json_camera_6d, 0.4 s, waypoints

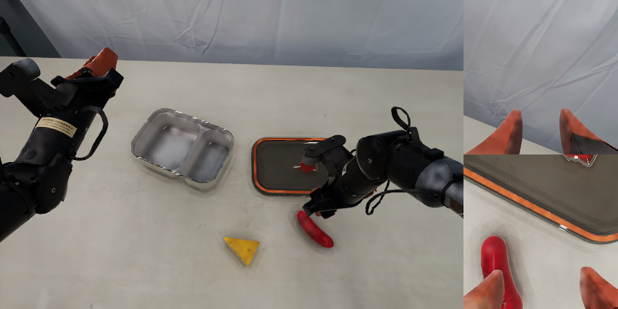R 199 95 615, -5 44 90, 89 -39 24, 59. L -206 -147 484, 19 -84 50, 81 -16 -57, 30. Camera 648, 0 -50 -86
{"right": {"position": [0.199, 0.095, 0.615], "rotation": [-0.454, -0.810, 0.371, 0.890, -0.390, 0.236], "gripper": 0.059}, "left": {"position": [-0.206, -0.147, 0.484], "rotation": [-0.562, -0.515, -0.648, 0.805, -0.161, -0.571], "gripper": 0.030}}

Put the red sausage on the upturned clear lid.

{"right": {"position": [0.177, 0.137, 0.604], "rotation": [-0.620, -0.747, 0.240, 0.777, -0.542, 0.321], "gripper": 0.060}, "left": {"position": [-0.206, -0.147, 0.484], "rotation": [-0.563, -0.516, -0.646, 0.804, -0.162, -0.572], "gripper": 0.030}}
